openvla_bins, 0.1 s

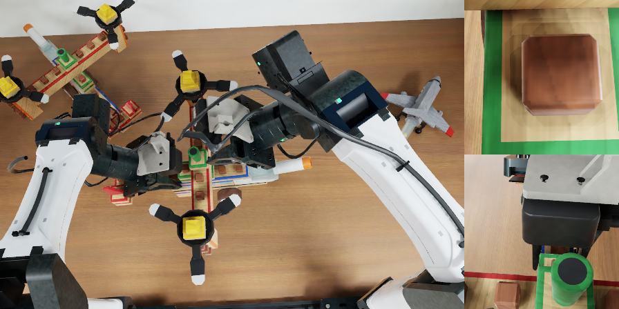R -29 -9 608, -76 32 57, -11 -93 36, 38. L -114 43 746, 72 22 66, 6 93 -37, 32. Camera 893, -1 -36 -93

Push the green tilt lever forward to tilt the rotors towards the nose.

124 128 131 129 128 128 100 128 128 128 128 128 128 0
